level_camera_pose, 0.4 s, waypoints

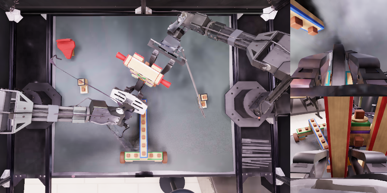R 39 683 111, -50 27 -82, -86 -1 52, 31. L -30 787 59, 24 86 45, -89 1 46, 23. Camera 846, 1 100 4, 100 -1 0
R510671278450527418414499552031 L493697265524586545411501546023

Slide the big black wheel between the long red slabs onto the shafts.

R510673277450526418414499552000 L493697265524586545411501546000
